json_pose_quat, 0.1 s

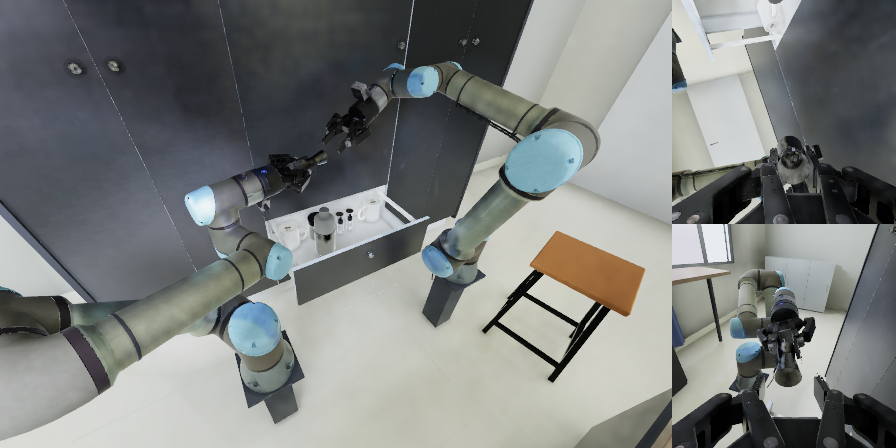R 265 27 510, -22 86 -47, 95 29 7, 57. L 238 119 481, 31 -95 -2, 90 29 33, 33. Camera -400 377 821, 68 -37 -63, -48 -88 0
{"right": {"position": [0.265, 0.027, 0.510], "rotation": [0.394, -0.495, -0.699, -0.333], "gripper": 0.057}, "left": {"position": [0.238, 0.119, 0.481], "rotation": [0.628, 0.509, 0.499, -0.313], "gripper": 0.033}}

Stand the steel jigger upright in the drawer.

{"right": {"position": [0.261, 0.038, 0.503], "rotation": [0.396, -0.496, -0.698, -0.332], "gripper": 0.058}, "left": {"gripper": 0.000}}
